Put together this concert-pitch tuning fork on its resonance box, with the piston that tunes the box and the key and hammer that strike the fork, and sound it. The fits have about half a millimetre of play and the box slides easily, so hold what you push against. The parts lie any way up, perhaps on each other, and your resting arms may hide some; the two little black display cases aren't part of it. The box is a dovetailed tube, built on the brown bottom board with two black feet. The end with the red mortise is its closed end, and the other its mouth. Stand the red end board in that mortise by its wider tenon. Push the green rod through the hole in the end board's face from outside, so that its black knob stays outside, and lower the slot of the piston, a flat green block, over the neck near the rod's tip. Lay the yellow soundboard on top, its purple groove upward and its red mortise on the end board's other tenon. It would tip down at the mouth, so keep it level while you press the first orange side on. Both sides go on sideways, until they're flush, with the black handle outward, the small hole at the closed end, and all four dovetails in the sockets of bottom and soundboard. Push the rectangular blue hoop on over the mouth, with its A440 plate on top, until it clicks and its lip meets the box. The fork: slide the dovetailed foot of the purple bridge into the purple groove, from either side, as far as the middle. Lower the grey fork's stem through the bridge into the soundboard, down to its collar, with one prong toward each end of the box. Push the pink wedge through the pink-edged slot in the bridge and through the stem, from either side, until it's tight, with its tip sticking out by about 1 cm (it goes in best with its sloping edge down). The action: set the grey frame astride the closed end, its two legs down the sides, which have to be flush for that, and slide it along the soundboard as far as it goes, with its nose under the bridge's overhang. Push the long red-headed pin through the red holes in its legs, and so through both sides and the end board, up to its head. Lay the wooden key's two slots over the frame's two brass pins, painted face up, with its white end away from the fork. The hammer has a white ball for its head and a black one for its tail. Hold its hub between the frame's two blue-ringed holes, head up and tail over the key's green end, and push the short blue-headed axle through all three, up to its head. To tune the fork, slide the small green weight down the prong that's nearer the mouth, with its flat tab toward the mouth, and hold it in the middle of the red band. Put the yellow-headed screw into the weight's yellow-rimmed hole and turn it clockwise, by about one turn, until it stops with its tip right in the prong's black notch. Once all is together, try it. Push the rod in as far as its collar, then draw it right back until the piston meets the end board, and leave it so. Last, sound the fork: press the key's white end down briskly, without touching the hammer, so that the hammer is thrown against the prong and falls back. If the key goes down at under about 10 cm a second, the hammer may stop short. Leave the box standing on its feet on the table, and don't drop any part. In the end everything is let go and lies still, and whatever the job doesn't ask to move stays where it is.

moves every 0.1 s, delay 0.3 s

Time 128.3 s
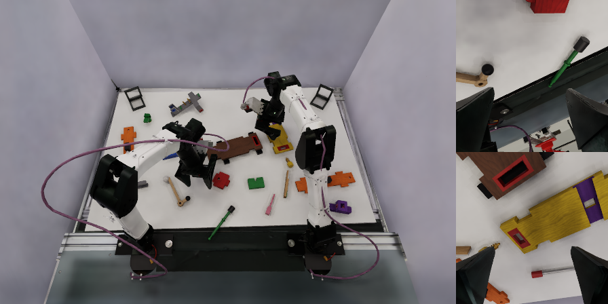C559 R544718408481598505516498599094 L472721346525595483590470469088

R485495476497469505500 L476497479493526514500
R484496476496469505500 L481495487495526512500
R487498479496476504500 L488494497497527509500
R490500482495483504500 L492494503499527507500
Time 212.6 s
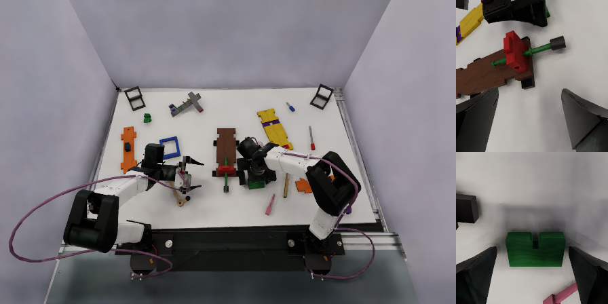C559 R526740359497597525599500513088 L475718357595530505489547412078

R501499499500500500460
R501499499500500500460
R501500499500500500460
R500499499500500500460
R500499499500500500460
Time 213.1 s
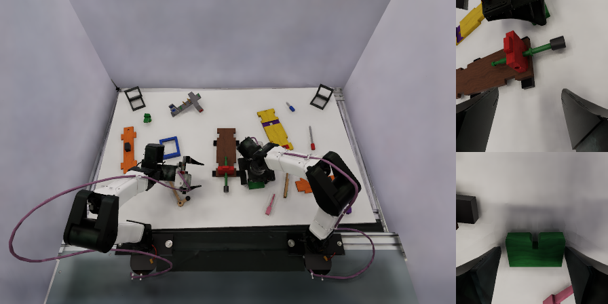C559 R526740359497597525599500512071 L475718357595530505489547412078

R500499499500500500460
R500490499
R500481500
R500473499
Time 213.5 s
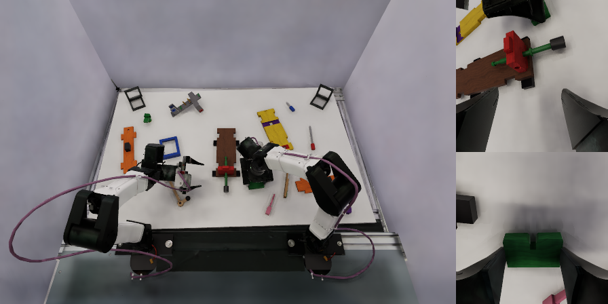C559 R526740359497597525599499512063 L475718357595530505489547412078

R499464501
R497467503
R497475503502500502490
R498484501
R499489501
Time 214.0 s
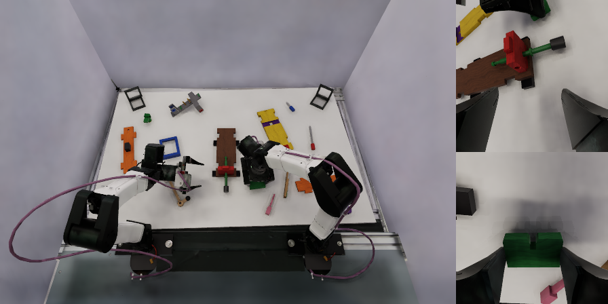C559 R527737358499597524599498512063 L475718357595530505489547412078

R498489502
R497489503
R496489504
R497491504
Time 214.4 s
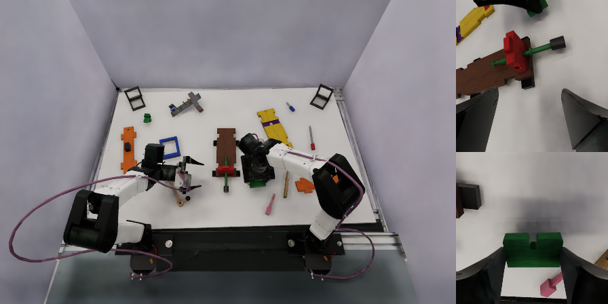C559 R527734358499597524599498512063 L475718357595530505489547412078

R498494502
hold
hold
hold
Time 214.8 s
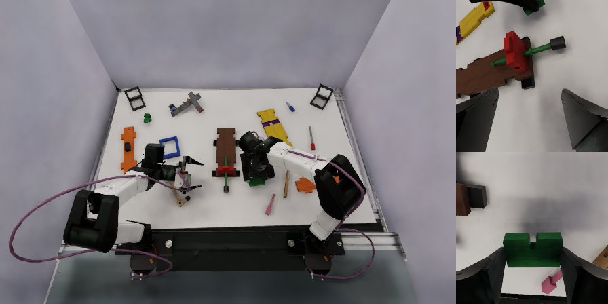C559 R526731359497597526599500512063 L475718357595530505489547412078

hold
hold
R491497497496502506490 L507488503502502507460
R483492494492505511490 L515476506505503513460
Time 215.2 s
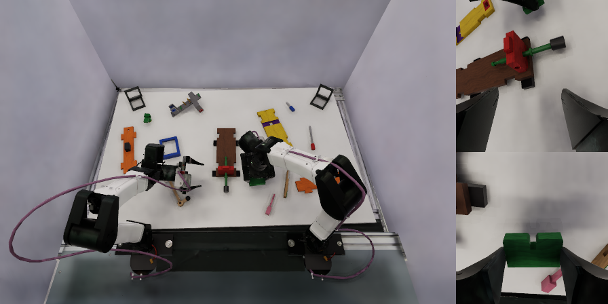C559 R527731359497597525599499512063 L475718357595530505489547412078

R483492494492505511490 L515476507505503513468
R478490491489506514490 L516469504508503517500
R476490487487507515490 L511472498507501520500
R479492487487507513490 L508477497506500518500
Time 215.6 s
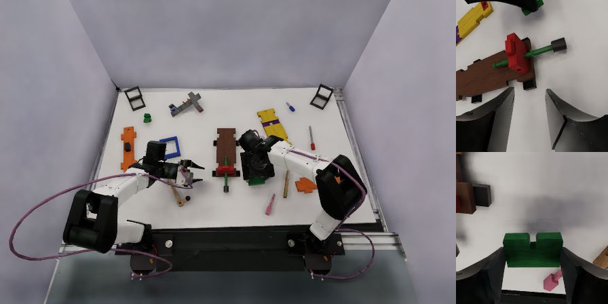C559 R525730359494597524599503511063 L478715358594534503485548413039

R477490486486508514490 L507471493508501519500
R476489485485508515490 L501471489508500520500
R479490486486507513490 L499474490507500518500
R478488487485507514490 L498468485510502518500
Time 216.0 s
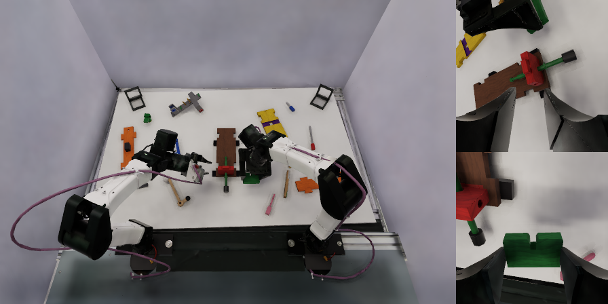C559 R519725358483597517598517505063 L484705357588547501474552419036

R477486486484507514490 L492468482510501519500
R478486487484507514490 L491470482510501518500
R477484486483507514490 L489466479512502518500
R477483486482507514490 L484467477513502518500
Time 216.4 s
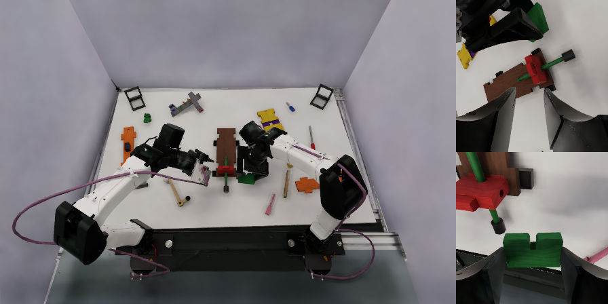C559 R515722356474596511596527498063 L486697354582558502465553423036

R479485486482506513490 L483470479512501517500
R478481486480507514490 L482469477514502518500
R477478485478507515490 L481470476516503519500
R475472485476507517490 L489477477519503520500
